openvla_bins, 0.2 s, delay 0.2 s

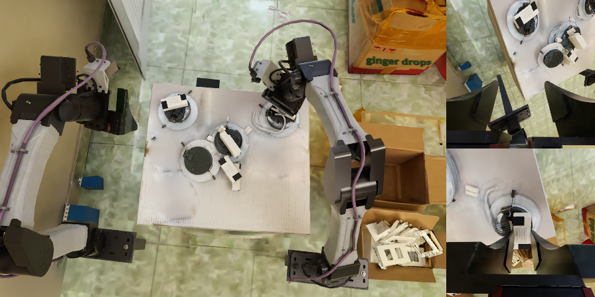R 171 -120 1044, -30 10 95, 47 -85 24, 30. L -251 -67 897, 45 -12 88, 88 24 -42, 86. Camera 1037, 0 -25 -97

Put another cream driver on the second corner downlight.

128 129 129 128 128 128 0 128 128 128 128 128 128 255
